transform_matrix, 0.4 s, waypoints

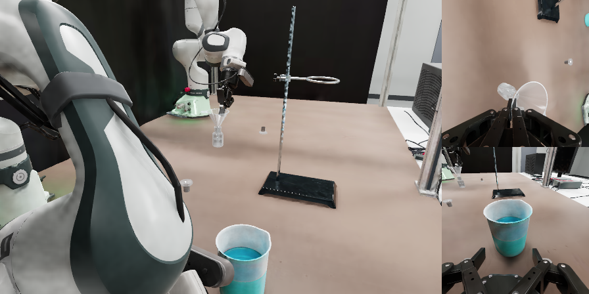R 588 -586 46, 18 85 -50, 98 -20 0, 88. L 284 162 135, -1 -51 -86, -9 -85 51, 3. Camera 712 -914 430, -35 87 -36, 93 37 0
right matrix: 0.104 0.979 0.177 0.588 0.487 -0.205 0.849 -0.586 0.867 -0.002 -0.498 0.046; gripper: 0.088
left matrix: 0.996 -0.092 -0.013 0.284 -0.085 -0.854 -0.513 0.162 0.036 0.512 -0.858 0.135; gripper: 0.003

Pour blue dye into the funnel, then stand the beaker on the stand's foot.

right matrix: 0.103 0.979 0.178 0.595 0.490 -0.205 0.847 -0.542 0.865 0.000 -0.501 0.048
left matrix: 0.996 -0.093 -0.013 0.284 -0.086 -0.855 -0.511 0.162 0.036 0.510 -0.859 0.135; gripper: 0.000
